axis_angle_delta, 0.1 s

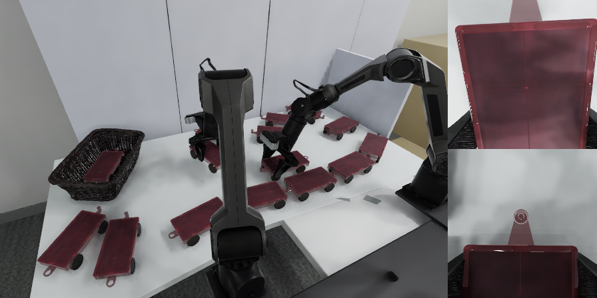R 291 29 32, 0 42 -91, 100 -3 -1, 74. L 394 209 78, -1 11 -99, 29 -95 -10, 74. Camera -229 435 569, 74 -33 -58, -41 -91 0

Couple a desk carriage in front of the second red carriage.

right position: 0.0 0.0 0.0; gripper: 6.2
left position: -1.9 -1.1 0.6; rotation: -0.03 0.03 1.00 13.0; gripper: 6.2
